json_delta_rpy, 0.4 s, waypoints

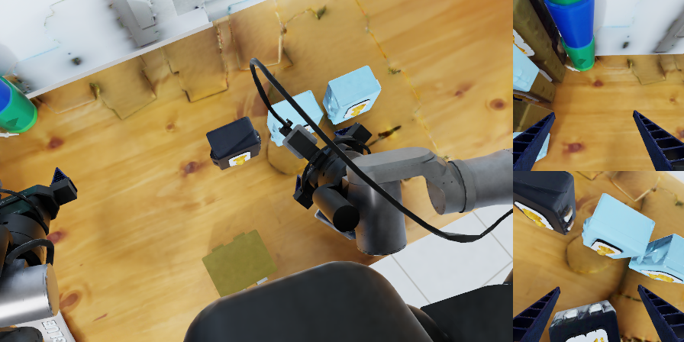R 314 -185 124, 48 6 -87, 50 -84 21, 102. L 409 308 199, 71 6 -70, 8 -100 0, 103. Camera 167 -16 1016, 17 -6 -98, -31 -95 0

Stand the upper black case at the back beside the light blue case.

{"right": {"position": {"x": -29.5, "y": -11.3, "z": -2.8}, "rotation": {"roll": -9.7, "pitch": 16.3, "yaw": 29.0}, "grip": 1.00}, "left": {"rotation": {"roll": 0.0, "pitch": 0.0, "yaw": -0.1}}}
